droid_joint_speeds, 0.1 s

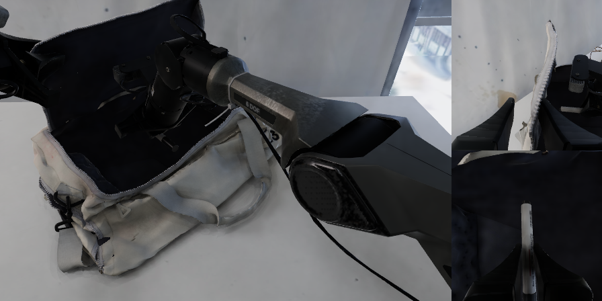R joints 41 147 -141 2 53 -1, 488 115 107, 44 38 -81, 65 -76 0, 12. L joints 2 83 -47 54 -30 -21, 435 238 276, 92 -32 -21, -38 -82 -42, 29. Camera -2 -25 449, 78 1 -63, 0 -100 -1

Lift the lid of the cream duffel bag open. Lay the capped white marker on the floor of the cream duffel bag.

[0.03, -0.01, 0.50, -0.01, -0.45, 0.02, 1.00, 0.00, 0.00, 0.00, 0.00, 0.00, 0.00, 0.72]
